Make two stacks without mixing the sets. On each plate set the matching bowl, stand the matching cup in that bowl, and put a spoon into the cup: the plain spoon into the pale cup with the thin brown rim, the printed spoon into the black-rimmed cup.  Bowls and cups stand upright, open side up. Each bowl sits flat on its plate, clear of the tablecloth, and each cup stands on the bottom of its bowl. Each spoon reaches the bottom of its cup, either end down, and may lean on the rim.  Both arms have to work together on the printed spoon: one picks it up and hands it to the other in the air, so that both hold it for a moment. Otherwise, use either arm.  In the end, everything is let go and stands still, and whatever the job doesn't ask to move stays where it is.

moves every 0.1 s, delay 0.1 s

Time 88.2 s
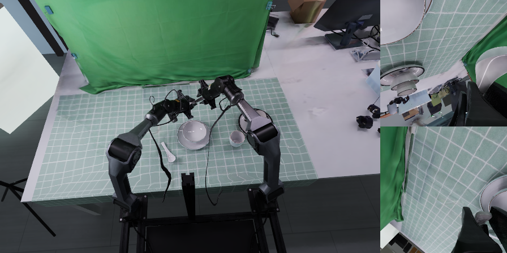C561 R505714406460587530542546422028 L499717403556561556460460583017

R502501497499499499492
R501501497499499499492
R502502497499499499492
R502501498499499499493
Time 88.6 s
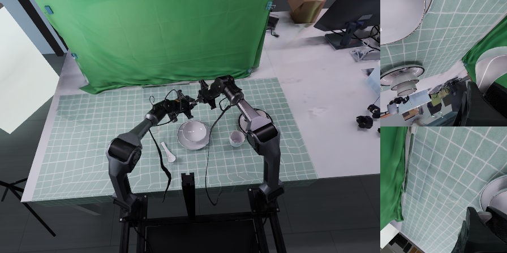C561 R505714406460587530542546422017 L499717403556561556460460583017

R502501498499499499495
R502501497499499499495
R501501497499499499506
R501501497
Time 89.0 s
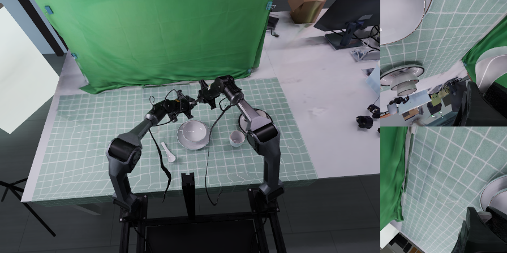C561 R505714406460587530542546422017 L499717403556561556460460583017

R502501497
R502501498
R502501498
R502501497
R502501497
R502501497
R502501497
R502501497
R501502497
R501501497
R501501498
R502501498
R501501498
R501501498
R501501498
R501501498
R501501498
R501501498
hold
L500499500500500500527
L500500500500500500527
L500500500500500500515
hold
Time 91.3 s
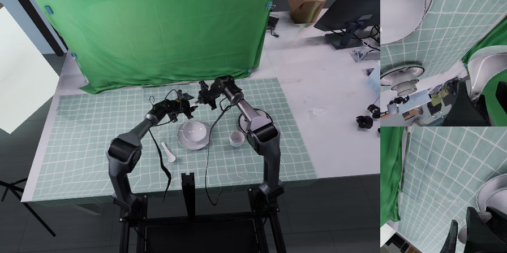C561 R506715405461588528544545422017 L499717403556561556460460583042

hold
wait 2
L495497494
L489495487499501501500
R507498501502501498500 L479487485498499501500
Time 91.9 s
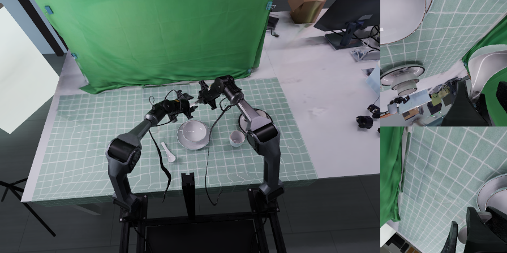C561 R506715405461587528544545422017 L499716402556561556460460583043

R515497502502501495500 L471481485498498500500
R515497501502500495500 L475486491498497501500
R522495501502500492500 L469492500498496501500
R530494501503500490500 L464498507498496501500
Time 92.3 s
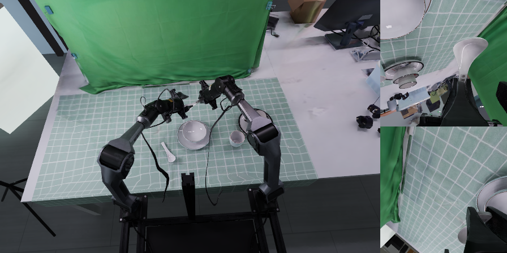C561 R507714406462588530544545423017 L492709398556560558459460582043

R536494500503499487500 L457498511498495501500
R529495501502499490500 L468498508499497501500
R533496500502499488500 L469497509499497500540
R539495500503499486500 L466494511499497500540
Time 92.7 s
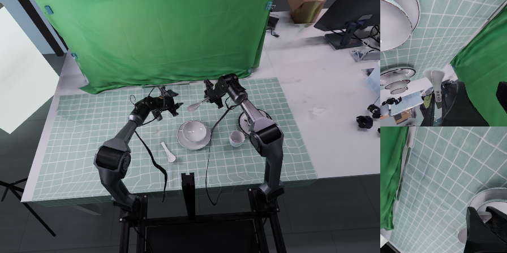C561 R515713406471590532549543424017 L480708402552561560455460580050

R545492500504499484500 L461493513499496500540
R536494500503500487500 L470496510499497500521
R537494500502500487500 L469498509499497500508
R541494499502499485500 L465499510499496500500
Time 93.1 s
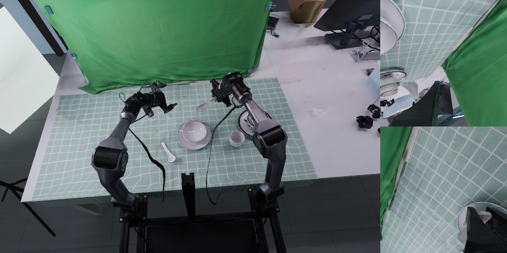C561 R525711406482592535555539426017 L469705406549561562452459578097

R547493499503499483500 L460499511498495500500
R538495499502500487500 L469501509498496500500
R539494500503500487500 L469502508498497499500
R543493500503499485500 L465501508498497500500
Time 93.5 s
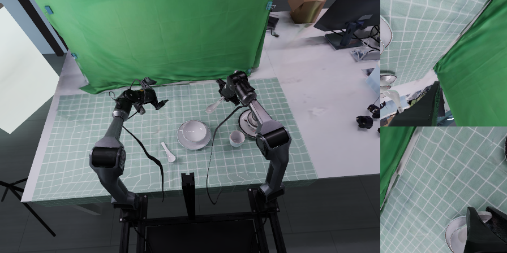C561 R535709405493593537561533428017 L459703409546561565448459575097

R549492500503499483500 L458500509498496500500
R539493499502500487500 L468501507498497500500
R540493499502500487500 L473502506498498499500
R544492499503500485500 L475502505498498499500
